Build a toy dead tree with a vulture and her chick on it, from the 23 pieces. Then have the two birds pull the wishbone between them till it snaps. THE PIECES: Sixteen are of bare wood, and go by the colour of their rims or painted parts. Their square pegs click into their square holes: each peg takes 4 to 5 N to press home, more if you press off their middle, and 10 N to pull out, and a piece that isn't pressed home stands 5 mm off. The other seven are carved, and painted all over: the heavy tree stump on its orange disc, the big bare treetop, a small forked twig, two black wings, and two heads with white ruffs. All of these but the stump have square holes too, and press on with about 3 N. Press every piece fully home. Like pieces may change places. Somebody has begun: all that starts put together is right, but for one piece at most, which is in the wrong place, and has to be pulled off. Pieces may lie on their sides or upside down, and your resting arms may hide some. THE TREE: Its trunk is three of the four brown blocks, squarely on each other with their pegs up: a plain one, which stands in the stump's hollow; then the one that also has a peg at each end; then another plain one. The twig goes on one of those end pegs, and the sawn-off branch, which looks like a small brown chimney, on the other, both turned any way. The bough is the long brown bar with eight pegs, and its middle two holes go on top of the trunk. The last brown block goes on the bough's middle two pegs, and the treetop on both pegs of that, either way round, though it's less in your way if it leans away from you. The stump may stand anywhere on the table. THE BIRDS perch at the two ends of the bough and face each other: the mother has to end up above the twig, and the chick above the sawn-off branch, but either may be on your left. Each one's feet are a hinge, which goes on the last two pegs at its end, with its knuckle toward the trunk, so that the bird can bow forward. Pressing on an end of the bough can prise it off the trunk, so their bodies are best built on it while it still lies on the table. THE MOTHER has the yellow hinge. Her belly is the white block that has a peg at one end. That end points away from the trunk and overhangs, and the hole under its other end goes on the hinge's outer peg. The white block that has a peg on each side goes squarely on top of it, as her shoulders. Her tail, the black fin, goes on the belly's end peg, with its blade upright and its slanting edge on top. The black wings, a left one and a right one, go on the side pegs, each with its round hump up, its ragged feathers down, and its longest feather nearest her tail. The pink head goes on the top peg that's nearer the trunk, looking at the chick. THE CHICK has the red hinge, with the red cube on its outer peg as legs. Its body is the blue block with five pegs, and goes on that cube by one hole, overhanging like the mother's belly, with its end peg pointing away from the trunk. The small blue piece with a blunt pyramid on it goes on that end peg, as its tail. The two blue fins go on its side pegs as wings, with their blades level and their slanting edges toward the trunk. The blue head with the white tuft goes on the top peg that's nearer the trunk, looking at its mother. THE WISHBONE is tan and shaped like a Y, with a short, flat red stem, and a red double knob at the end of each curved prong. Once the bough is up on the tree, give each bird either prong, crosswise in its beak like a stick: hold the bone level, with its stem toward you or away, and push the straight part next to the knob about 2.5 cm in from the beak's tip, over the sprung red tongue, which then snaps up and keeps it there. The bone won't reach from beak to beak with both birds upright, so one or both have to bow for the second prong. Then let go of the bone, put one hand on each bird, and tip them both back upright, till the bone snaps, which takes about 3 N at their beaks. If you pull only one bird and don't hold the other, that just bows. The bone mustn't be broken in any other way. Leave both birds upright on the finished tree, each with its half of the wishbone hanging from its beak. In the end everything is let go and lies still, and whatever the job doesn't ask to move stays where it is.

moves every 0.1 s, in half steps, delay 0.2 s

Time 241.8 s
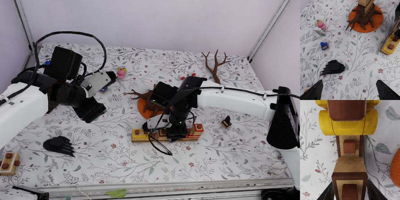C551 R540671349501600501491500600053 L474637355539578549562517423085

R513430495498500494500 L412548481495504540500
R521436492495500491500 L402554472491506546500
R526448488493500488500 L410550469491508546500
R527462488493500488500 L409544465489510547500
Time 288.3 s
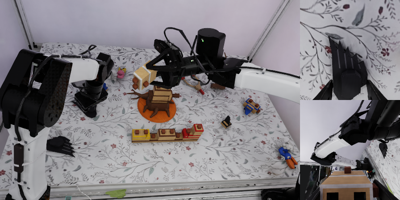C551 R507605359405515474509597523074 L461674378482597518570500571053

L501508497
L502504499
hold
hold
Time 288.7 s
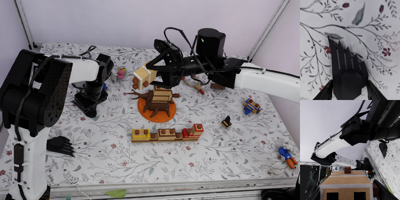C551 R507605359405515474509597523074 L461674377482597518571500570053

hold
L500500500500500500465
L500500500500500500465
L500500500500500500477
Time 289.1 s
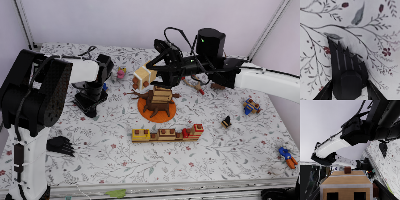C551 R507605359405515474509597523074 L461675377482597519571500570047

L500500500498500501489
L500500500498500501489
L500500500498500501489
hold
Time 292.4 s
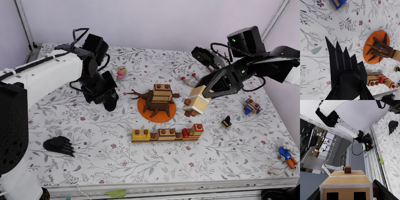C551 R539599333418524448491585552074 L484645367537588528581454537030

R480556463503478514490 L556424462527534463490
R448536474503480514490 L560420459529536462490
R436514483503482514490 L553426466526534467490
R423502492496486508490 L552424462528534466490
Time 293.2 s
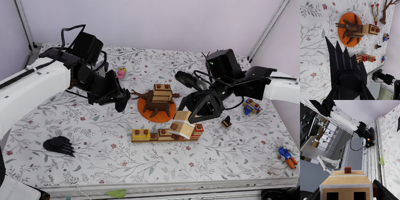C551 R531610326424521439477580556074 L494631357563573528573433510030

R449496501489498493490 L549410431536544459490
R466508500490500491490 L549406425539546456490
R478514499492500490490 L545406420541548455490
R483512500493500492490 L542408417542550457490
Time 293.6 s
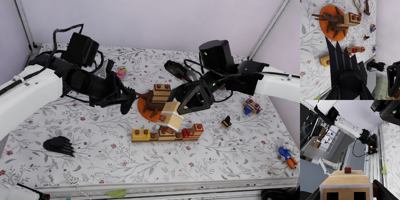C551 R523605327424518438474579555074 L498623350575561525564424494030

R485512499493498494490 L539410413542550457490
R485512499493498494490 L534414413541548460490
R487512498495498493490 L527432428533540467490
R492512496496498495490 L523438434529536470490
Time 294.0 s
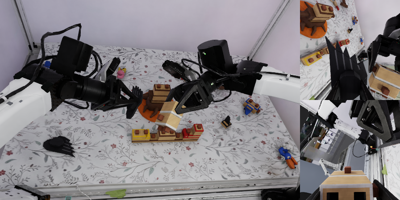C551 R522605327424519438476580554074 L502613340587545519549417472030

R499506496 L520446439528534473490
R503504497 L518452438526532473490
R504502499 L513458448524528478490
L518464455520524480490
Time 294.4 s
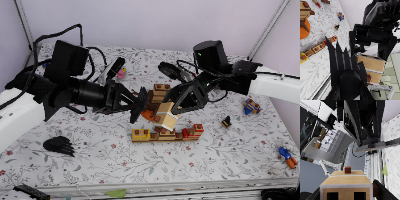C551 R521606327425519437476581553074 L505608332593535511537416459030

L522472462519520482490
L525478463517518483490
L518476468514514486490
L516474475512512487490
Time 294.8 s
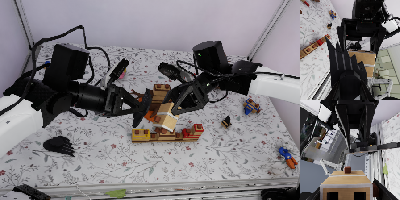C551 R521607327425519437477582552074 L507606328595531506530417452030

L516476479510508488490
L517480481509508488490
L513484484507506491490
L510484488507504491490
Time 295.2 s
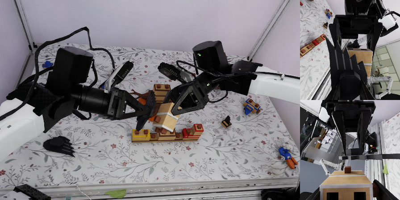C551 R521607327425519437477582552074 L509606326596529504526418449030

L509484488507504491490
L509486488508504493490
L507486489508504493490
L505486490508504493490
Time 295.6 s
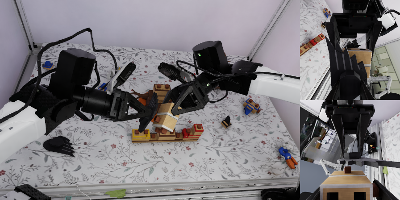C551 R521607327425519437477582552074 L510606325596528503525418449030

L505484490508504493490
L503486490508504493490
L503486490508504493490
L503486490506504493490
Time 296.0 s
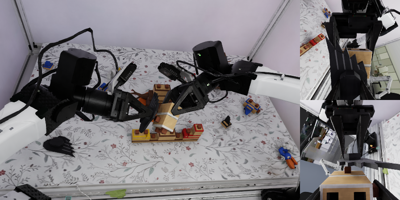C551 R521607327425519437477582552074 L511606325596528503525418449030

L503486490504504494490
L502490493502502495490
L501496496
hold
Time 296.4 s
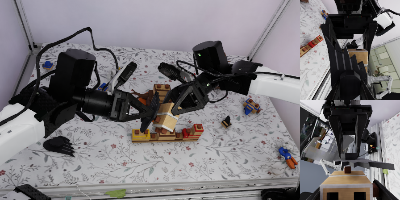C551 R521607327425519437477582552074 L511604325597525504523419446030

hold
hold
hold
hold
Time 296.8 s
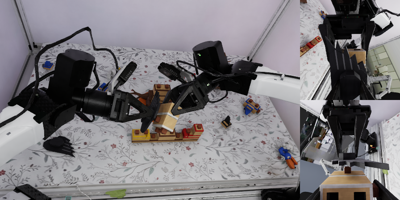C551 R521607327425519437477582552074 L511604324597524503522419446030

L504504499
L506504498
L510506498499502503490
L510506498
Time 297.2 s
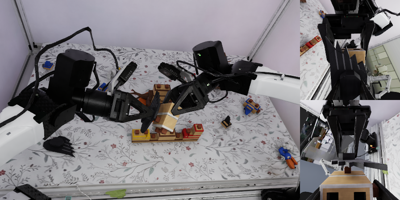C551 R521607327425519437477582552074 L511604324597524502521419446030

L510506503
L506504504
L505502507
L503502508
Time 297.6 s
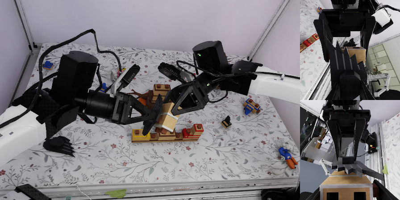C551 R521607327425519437477582552074 L512604322597524500521418446030

L503502508
L503504508
L503504509
L503504508
L503504508
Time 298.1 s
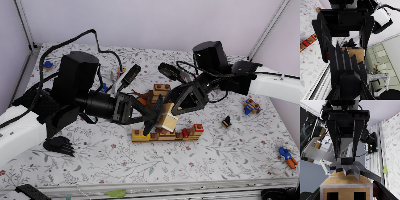C551 R521607327425519437477582552074 L513604322597524500520418446030

L501502504
hold
hold
hold
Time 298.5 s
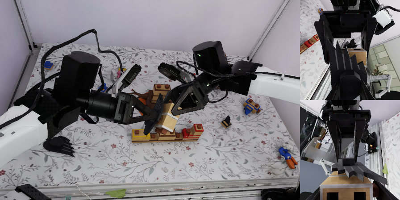C551 R521607327425519437477582552074 L513605323597525501522419446030

L502500499
hold
L502502499
L504502499
L506504498
L506504498
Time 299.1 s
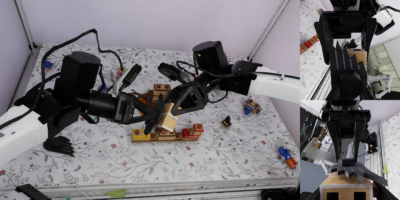C551 R521607327425519437477582552074 L513605323597525502522419446030

L504504499
hold
hold
R495496504503502501490 L509508495498502501490
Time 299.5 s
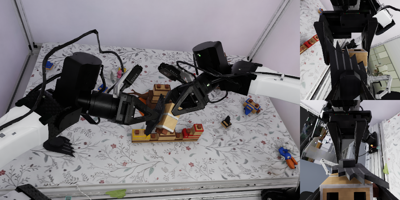C551 R521607327425519437477582552074 L514605323597525502522419446030

R494492507506504504490 L516514492496504501490
R488484513511508507490 L520522484492506503490
R479478518517510513490 L521530477489510506490
R473468525523514515490 L521534469486506503490
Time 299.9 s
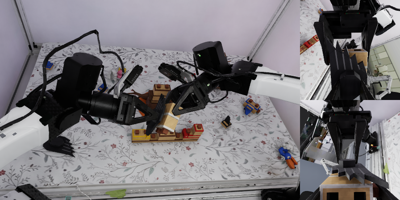C551 R522607327425519436477583551074 L515605323597525502522419446030

R468462529527516520490 L520540463482502502490
R470464528523516517490 L515536465484502508490
R472460527524514519490 L512532470485506516490
R472460529524516519490 L510526475488516519490
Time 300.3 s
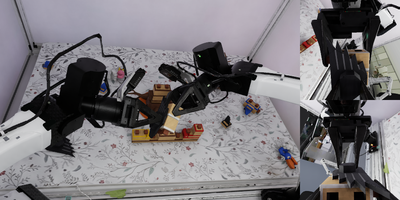C551 R521607327425519436477583551074 L516606322597524504522418447030

R471462530524516519490 L508524480490522521490
R471466530525516516490 L506530483490526514490
R467472527522516513490 L503536480490530508490
R467476521521514511490 L503542473485528499490
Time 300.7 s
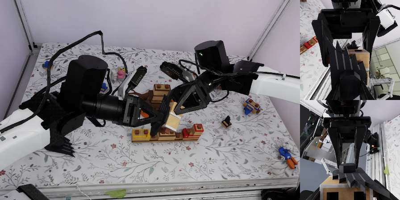C551 R522605327425517436474581552074 L517605323596527505525419446029

R468474518519514512490 L503540467483524494490
R469472515517512513490 L506540459478516493490
R469468515518510515490 L507538455476510494490
R471462515520508518490 L509528454480510503490
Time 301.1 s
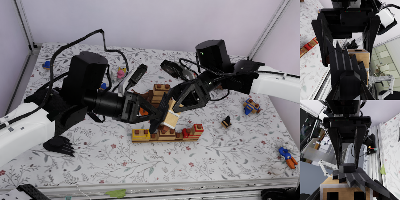C551 R522607329423520439478581554074 L517606325597525502521420444029

R471458515522506520490 L511524460483512513490
R477466513520504518490 L506514470488510513490
R481472511516504515490 L503510478490510512490
R482478509513504512490 L498506484492508507490
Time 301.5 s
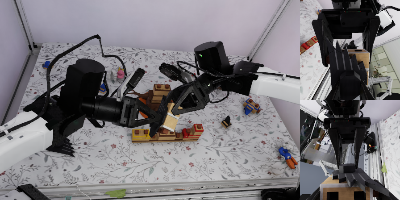C551 R521608328424520438480583552074 L517607323597522503520418446029

R485482506510502509490 L497504486494506507490
R485484506509502507490 L497504486493506505490
R488488502507500506490 L495502491495504504490
R491492499503500503490 L494500496495504504490
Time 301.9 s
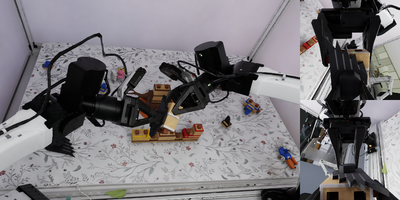C551 R521607328424520438478582553074 L517606323597524503522419446029

R494496496501498502490 L491496499497502503490
R496498495 L491494499
R494498496 L493494498
R496498495 L493496498
R496498495 L492496496
R496498495 L494496496
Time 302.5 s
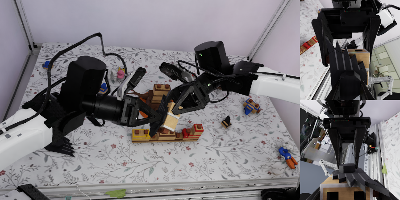C551 R521607328424520438478582553074 L516606323597524503522419446029

R496498495 L494496496
R496498495 L494498496
R496500495 L495498498
R499500496
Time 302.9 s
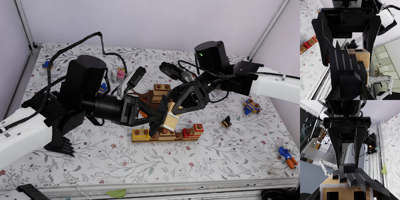C551 R521607328424519438477581553074 L516606323597525502522419446029

hold
hold
hold
L500500500500500500524
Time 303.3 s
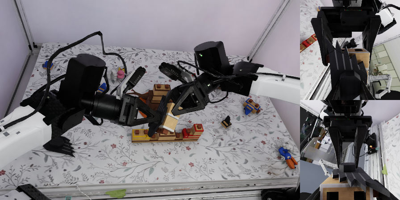C551 R521607327424519438477581553074 L516606323597525500522418446029

L500502500500500500524
L500500500500500500519
L504496499
L491494499
